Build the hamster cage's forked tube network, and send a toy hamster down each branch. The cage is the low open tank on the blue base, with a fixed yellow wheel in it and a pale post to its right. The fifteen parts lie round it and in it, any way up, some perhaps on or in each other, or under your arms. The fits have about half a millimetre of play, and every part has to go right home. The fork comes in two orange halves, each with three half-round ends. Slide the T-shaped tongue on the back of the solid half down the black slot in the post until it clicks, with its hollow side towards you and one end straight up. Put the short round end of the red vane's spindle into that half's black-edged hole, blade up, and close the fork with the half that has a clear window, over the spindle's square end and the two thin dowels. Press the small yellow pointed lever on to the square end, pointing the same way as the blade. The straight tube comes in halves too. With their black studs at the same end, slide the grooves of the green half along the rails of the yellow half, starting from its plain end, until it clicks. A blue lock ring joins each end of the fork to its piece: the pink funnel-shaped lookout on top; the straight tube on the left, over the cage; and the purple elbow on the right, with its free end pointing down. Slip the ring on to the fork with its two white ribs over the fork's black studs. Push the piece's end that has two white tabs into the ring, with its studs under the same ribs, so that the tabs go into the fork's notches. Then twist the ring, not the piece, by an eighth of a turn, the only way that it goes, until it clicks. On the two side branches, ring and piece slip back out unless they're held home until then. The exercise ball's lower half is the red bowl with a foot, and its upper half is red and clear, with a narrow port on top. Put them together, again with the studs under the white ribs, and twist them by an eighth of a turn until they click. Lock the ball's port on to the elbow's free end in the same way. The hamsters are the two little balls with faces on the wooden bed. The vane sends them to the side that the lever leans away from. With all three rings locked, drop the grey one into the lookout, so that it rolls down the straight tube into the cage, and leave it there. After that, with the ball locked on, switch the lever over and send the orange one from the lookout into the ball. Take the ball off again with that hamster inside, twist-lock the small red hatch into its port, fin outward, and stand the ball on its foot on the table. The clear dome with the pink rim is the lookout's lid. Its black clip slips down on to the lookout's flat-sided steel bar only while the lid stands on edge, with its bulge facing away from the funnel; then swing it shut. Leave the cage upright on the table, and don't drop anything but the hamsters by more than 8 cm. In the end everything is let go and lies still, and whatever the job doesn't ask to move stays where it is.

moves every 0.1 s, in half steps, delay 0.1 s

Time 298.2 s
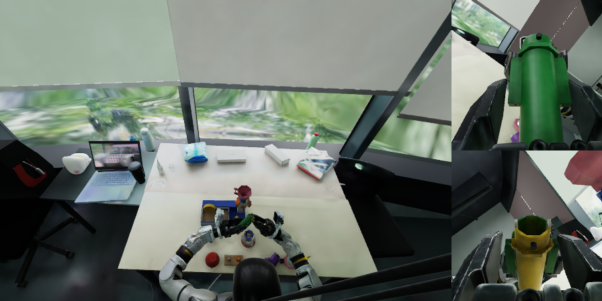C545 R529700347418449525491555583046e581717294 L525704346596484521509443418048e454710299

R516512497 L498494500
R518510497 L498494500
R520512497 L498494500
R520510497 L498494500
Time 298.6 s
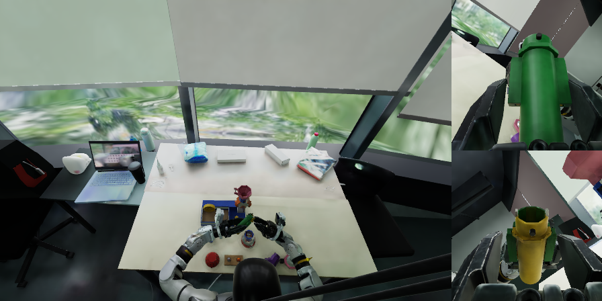C545 R531701346417449524490555583046e581717293 L525704346596484521509443418048e454710299

R520510497 L498494500
R518508497 L498496500e504510498
R514506499 L500496500e504510498
R510502502
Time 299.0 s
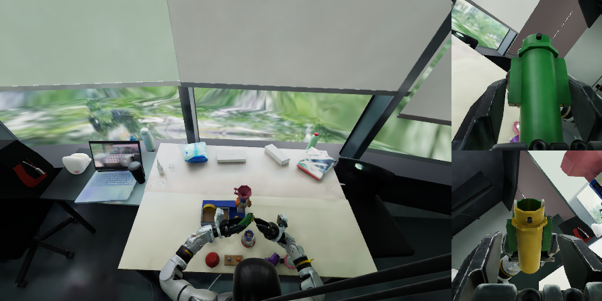C545 R533703345417449524490556583046e582717292 L525703346596482521508444418048e454710299

R508502502
R506500502 L500504500
R506500502 L500504500
R506502502
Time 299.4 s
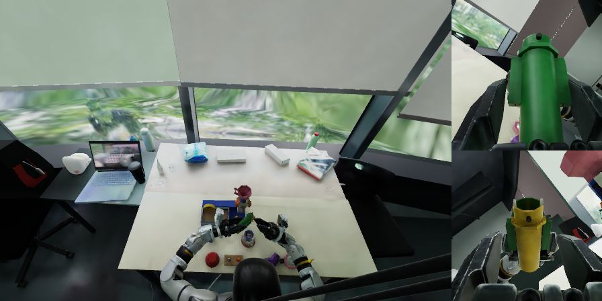C545 R533703345417449524490555583046e582717292 L525703346596483521508444417048e455711298

R506502502
R506502502
R506500502
R506500502
R506500502
R504500502
R504500502
R504500502
R504500502
R504500502
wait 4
R504496504502492490500
R508490508503486480500
R508488510503482472500
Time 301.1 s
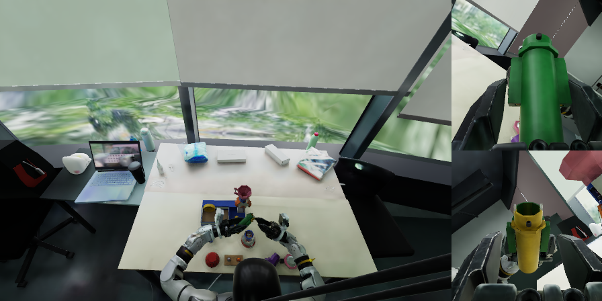C545 R535702346415452523491554583046e583715293 L525703346596483521508444417048e455711298

R506492508501480472500
R506492508501480472500
R508492510501480470500
R506498506497486480500
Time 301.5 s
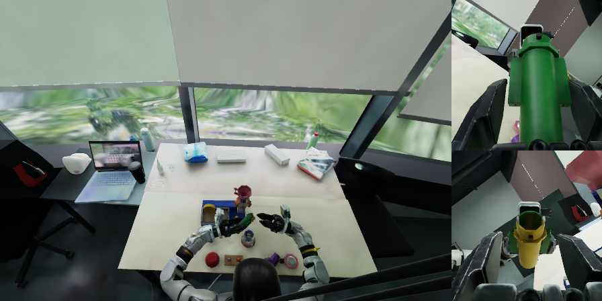C545 R536699348406467510491553585046e584707299 L525703346596483521508444417048e455711298

R504506504496494490500
R502508500
hold
hold
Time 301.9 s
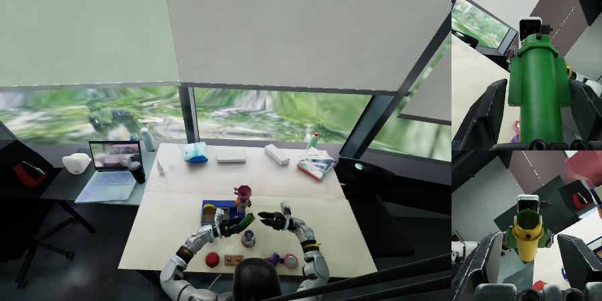C545 R537699349404473507491554584046e584704302 L525703346596483521508444417048e455711298

hold
R484496501500498496500
R474492501
R468490502500498494500
R476492501
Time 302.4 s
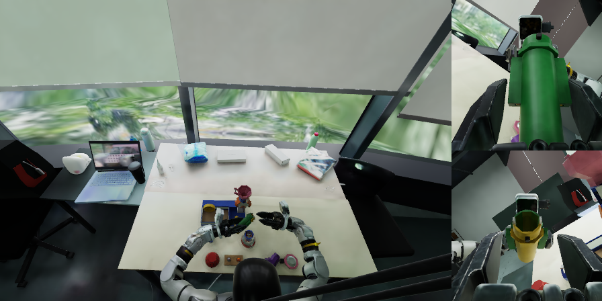C545 R535699349403475507492555583046e583703302 L525703346596483521508444417048e455711298

R480490501
R480490501
R478490499
R482490499
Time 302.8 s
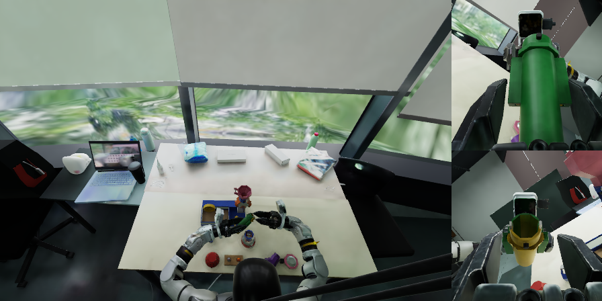C545 R532699349403478507493555583046e583703303 L525703346596483521508444417048e455711298

R482488499
R480488501
R484488501
R490488500
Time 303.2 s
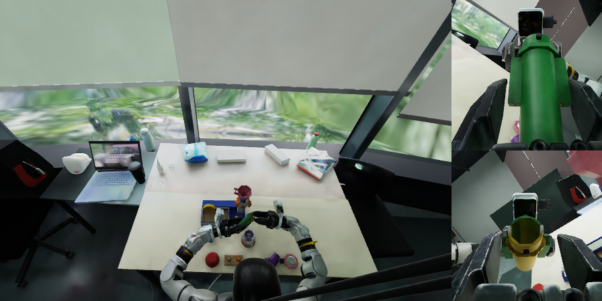C545 R529698349403478507493555583046e582703303 L525703346596483521508444417048e455711298

R494490498
R496490498
R496490498
R498492500
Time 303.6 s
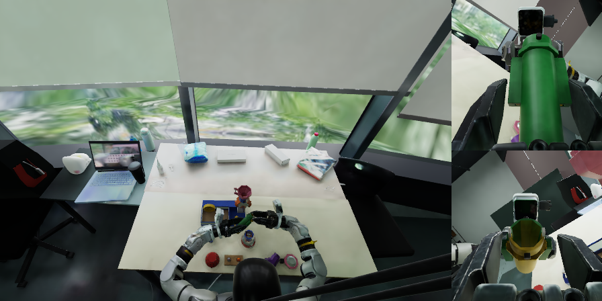C545 R529698349403478507493555583046e582703303 L525703346596483521508444417048e455711298

R498492500
R498492500
R496492500
R496492500
R498492500
R498492500
R498492500
R498494500
R498494500
R498492500
R498494500
R498492500
R498492500
R498494500
R498492500
R498494500
R498492500
R498494500
R498494500
R498492500
R498490500
R498488502
R498488502
R498490502
R498492500500500502460
